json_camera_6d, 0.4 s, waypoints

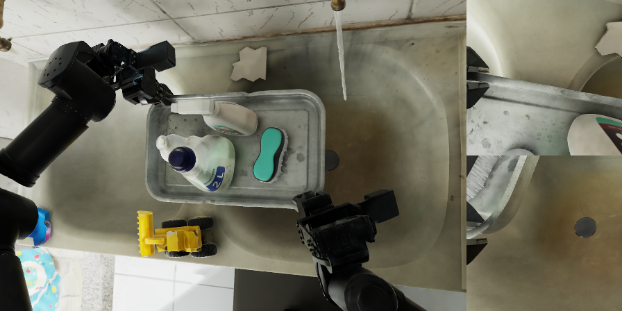R 144 103 798, -13 -10 99, 28 95 13, 11. L -161 -135 920, 49 27 83, 7 94 -34, 11. Camera 1077, -32 -10 -94
{"right": {"position": [0.144, 0.103, 0.798], "rotation": [0.952, -0.292, 0.093, 0.279, 0.951, 0.133], "gripper": 0.011}, "left": {"position": [-0.161, -0.135, 0.920], "rotation": [0.870, -0.222, -0.440, 0.067, 0.938, -0.340], "gripper": 0.011}}

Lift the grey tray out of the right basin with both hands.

{"right": {"position": [0.101, 0.104, 0.813], "rotation": [0.949, -0.298, 0.098, 0.285, 0.950, 0.127], "gripper": 0.000}, "left": {"position": [-0.204, -0.136, 0.935], "rotation": [0.873, -0.222, -0.435, 0.070, 0.938, -0.338], "gripper": 0.000}}
